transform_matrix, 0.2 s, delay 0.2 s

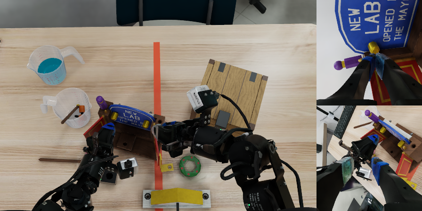R 246 -2 235, 42 76 -50, 44 -65 -62, 23. L 304 116 102, 94 -27 -22, -21 7 -98, 0. Camera 1 2 865, 43 0 -90, 0 -100 0
right matrix: 0.793 0.442 0.420 0.246 -0.039 -0.650 0.759 -0.002 0.609 -0.618 -0.498 0.235; gripper: 0.023
left matrix: -0.279 -0.208 0.937 0.304 -0.960 0.065 -0.272 0.116 -0.005 -0.976 -0.218 0.102; gripper: 0.000

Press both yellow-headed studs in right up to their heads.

right matrix: 0.794 0.441 0.419 0.246 -0.040 -0.650 0.759 -0.002 0.607 -0.619 -0.498 0.235
left matrix: -0.282 -0.212 0.936 0.305 -0.959 0.059 -0.276 0.115 0.003 -0.975 -0.220 0.101
